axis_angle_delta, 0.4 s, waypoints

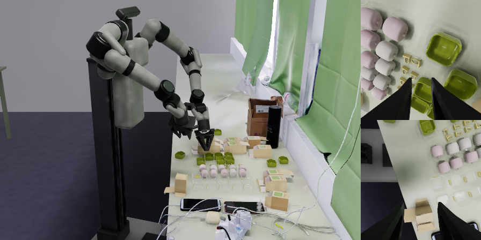R 378 -205 213, 0 42 -91, 100 0 0, 40. L 421 -10 80, 22 -31 -93, -58 72 -38, 23. Base. Camera 848 -1666 844, -30 89 -34, 95 32 0

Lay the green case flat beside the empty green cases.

right rotation: -0.73 -0.68 -0.07 0.1; gripper: 3.9
left position: -4.1 1.0 -0.4; rotation: 0.21 0.35 0.91 16.8; gripper: 3.6
base: 0.0 0.0 0.0
